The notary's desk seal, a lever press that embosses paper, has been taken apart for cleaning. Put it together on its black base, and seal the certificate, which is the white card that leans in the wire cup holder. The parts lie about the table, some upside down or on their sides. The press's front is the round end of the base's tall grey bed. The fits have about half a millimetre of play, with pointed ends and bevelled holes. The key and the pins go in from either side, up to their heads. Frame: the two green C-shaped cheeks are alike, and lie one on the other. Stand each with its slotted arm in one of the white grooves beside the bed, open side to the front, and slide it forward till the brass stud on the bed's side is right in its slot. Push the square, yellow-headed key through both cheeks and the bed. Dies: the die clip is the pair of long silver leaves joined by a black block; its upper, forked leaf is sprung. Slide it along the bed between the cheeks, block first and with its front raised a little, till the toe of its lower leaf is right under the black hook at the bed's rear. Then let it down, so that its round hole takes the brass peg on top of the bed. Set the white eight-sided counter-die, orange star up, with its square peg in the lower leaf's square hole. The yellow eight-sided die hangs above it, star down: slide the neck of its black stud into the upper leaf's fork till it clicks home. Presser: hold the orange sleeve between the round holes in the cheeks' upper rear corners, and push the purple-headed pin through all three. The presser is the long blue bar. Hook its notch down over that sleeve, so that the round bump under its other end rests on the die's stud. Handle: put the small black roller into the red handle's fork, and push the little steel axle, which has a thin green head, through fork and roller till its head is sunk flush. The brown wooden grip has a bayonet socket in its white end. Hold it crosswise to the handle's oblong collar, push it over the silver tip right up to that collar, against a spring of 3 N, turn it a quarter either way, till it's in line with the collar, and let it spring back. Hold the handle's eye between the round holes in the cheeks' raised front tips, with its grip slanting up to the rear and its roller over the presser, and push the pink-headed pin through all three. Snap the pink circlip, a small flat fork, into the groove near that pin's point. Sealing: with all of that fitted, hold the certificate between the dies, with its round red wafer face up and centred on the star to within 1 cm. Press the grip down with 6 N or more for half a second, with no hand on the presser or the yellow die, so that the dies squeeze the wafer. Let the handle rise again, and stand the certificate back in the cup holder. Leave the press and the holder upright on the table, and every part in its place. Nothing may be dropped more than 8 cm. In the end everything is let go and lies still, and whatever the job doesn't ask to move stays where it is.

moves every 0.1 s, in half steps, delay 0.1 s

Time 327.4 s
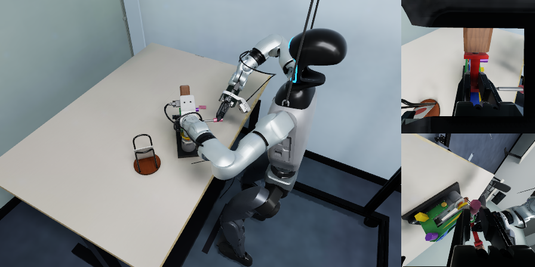C546 R518677437456561434508430429016e570628487 L487673437481545587598503520014e515642358

R487498500 L501506498
R485498499 L501506498
R483496499 L501506498
R483496499 L501506498
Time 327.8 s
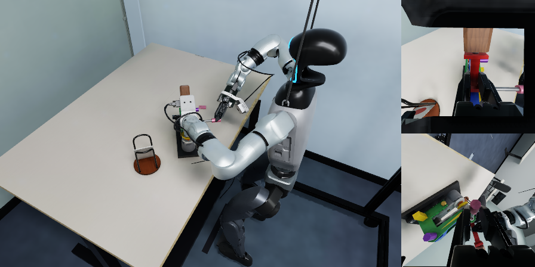C546 R516677437456562435508430429016e568628486 L487673437481545587598503520014e515642358

R483496499 L501506498
R483496499 L501504498
R482496500 L501504498
R479496501 L504504500
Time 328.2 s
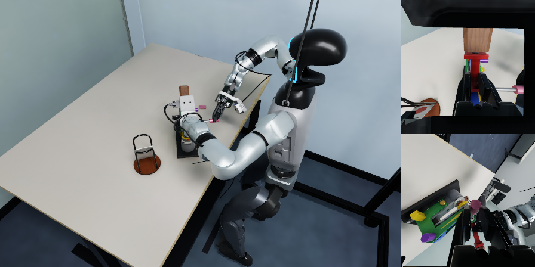C546 R514677436457561434508430429016e567628486 L486673437480545587598503521014e516642358

R500500500500500500490 L500500500500500500490
R500500500
R504500500
hold
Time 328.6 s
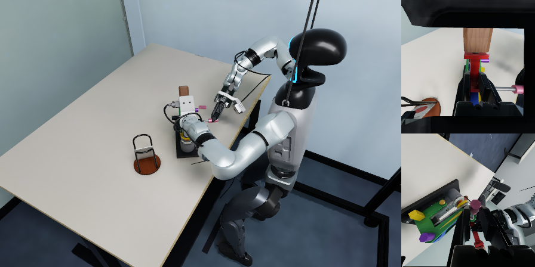C546 R513677436457561434509430429016e566628485 L486673437479545587598503522014e516642358

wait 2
R502500501
R506502501
R508502502
R510500502
R507500503
